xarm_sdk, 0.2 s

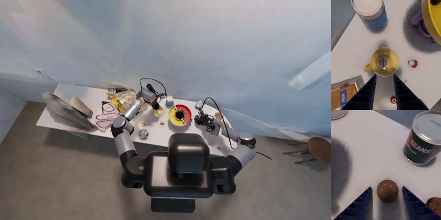R 483 -226 15, 61 35 -71, 50 -86 1, 59. L 513 146 168, 14 -25 -96, -87 -50 0, 33. Camera -1 53 1270, 40 2 -92, 2 -100 -1
right.set_servo_cartesian([483.4, -226.4, 15.3, 179.4, -45.1, 30.7])
right.set_gripper_position(483)
left.set_servo_cartesian([513.2, 145.7, 167.7, -179.9, -16.5, -60.1])
left.set_gripper_position(273)

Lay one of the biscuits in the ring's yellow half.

right.set_servo_cartesian([484.2, -226.7, 15.3, 179.4, -45.1, 30.3])
right.set_gripper_position(157)
left.set_servo_cartesian([513.3, 145.7, 168.0, -180.0, -16.5, -60.1])
left.set_gripper_position(282)
